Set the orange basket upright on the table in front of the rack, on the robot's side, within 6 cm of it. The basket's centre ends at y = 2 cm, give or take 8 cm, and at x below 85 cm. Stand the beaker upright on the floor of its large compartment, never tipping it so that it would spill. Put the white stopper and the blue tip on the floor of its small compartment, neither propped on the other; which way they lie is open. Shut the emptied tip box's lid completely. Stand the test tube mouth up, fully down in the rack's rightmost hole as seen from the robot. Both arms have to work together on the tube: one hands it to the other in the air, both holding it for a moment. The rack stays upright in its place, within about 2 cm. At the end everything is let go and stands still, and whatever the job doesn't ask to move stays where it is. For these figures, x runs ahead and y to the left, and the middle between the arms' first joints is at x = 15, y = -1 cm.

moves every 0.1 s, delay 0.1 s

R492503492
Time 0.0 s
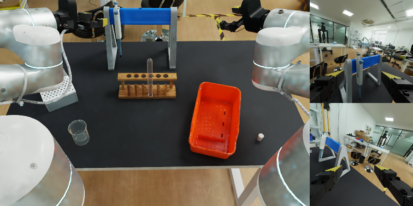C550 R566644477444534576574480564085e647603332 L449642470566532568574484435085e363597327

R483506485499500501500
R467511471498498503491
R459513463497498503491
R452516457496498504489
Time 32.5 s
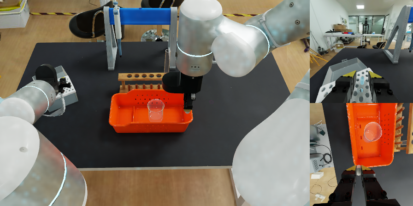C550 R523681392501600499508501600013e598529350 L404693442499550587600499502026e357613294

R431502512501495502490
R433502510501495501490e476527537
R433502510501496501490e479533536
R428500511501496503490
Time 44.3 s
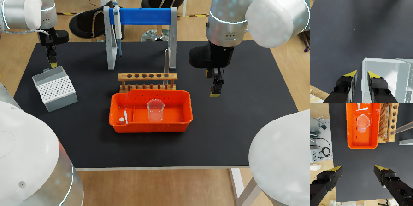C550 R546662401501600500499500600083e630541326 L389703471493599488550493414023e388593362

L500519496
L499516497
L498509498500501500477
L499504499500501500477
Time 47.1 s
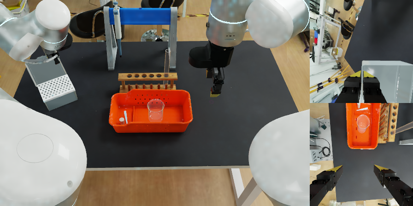C550 R546662401501600500499500600083e630541326 L389686470462580546543559432003e380565346

L513488485515503510500
L517488486515503510500
L518488485516502510500
L523489485516503509500
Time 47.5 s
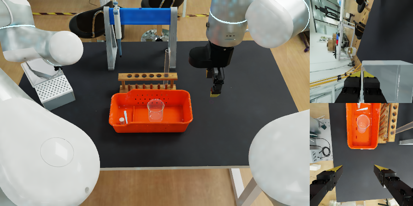C550 R546662401501600500499500600083e630541326 L388679464449556565531583453003e390550348

L524493486512504507500
L521497487509503505500
L513499492504502502500
L509501496
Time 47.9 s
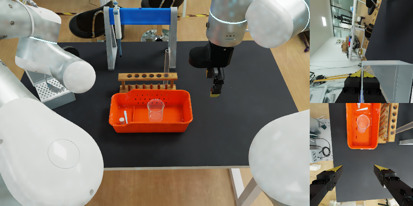C550 R546662401501600500499500600083e630541326 L393676459446539575521592468002e393547349

L504500500
L503500500
L502500499
L502500499
L502500500
hold
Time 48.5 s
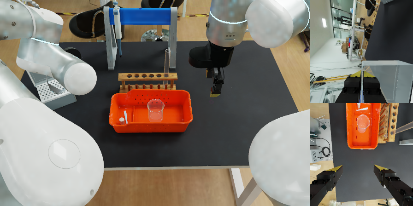C550 R546662401501600500499500600083e630541326 L394676459447539575521592467002e394547349

hold
L501500499500500500528
L501500499500500500528
L504495490499500500520
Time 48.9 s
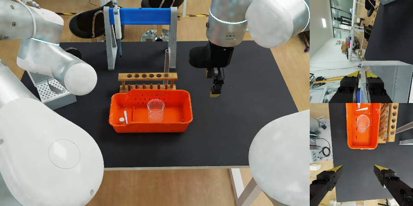C550 R546662401501600500499500600083e630541326 L395677458447539575521592467020e394546349

L507491481498500499507
L507489483489501494508
L504489489480501490506e498480477
L487480505478498488508
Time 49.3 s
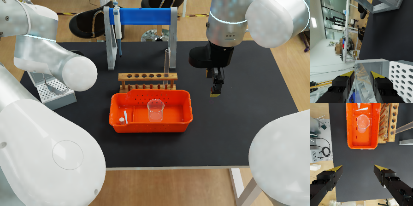C550 R546662401501600500499500600083e630541326 L402676451452554570525584452037e393542344

L478482512475498487506
L471486513474497487508
L473492509472496486505
L482496509472497485507
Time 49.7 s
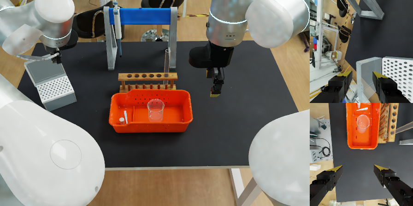C550 R546662401501600500499500600083e630541326 L399671453467585540537551422047e388543339

L490495515473498485506
L494497521473499485508
L496499525473500485505
L495501525475499487506
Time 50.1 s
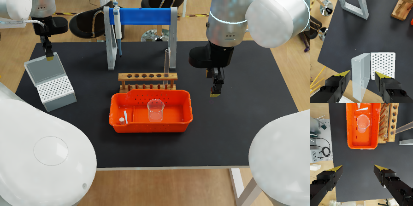C550 R546662401501600500499500600083e630541326 L397672454488599496542501409056e385555345

L494501526478499489500e541540561
L496511518486499494500e532532544
L496519511494498499500
L500521498497499500500
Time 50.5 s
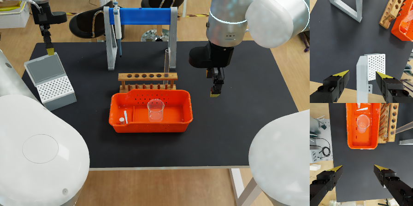C550 R546662401501600500499500600083e630541326 L397675460502595469540471413060e396568363

L499518495
L499511495499500501460
L499506496499500500460
L498502498500500500460
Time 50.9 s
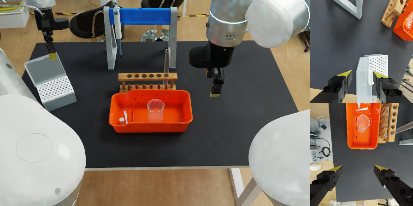C550 R546662401501600500499500600083e630541326 L397680459502595467540469414039e396571365

L498501498500500500469
L498501498499500500469
L498502498499500501469
L498502499
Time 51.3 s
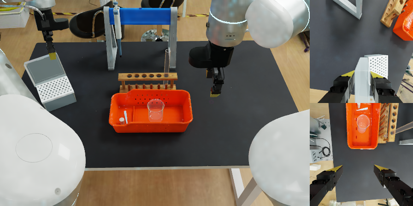C550 R546662401501600500499500600083e630541326 L397680459503594467540469414031e396571365

hold
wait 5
L502499495506500503507
L504496490511500506500
L509494480513501506500
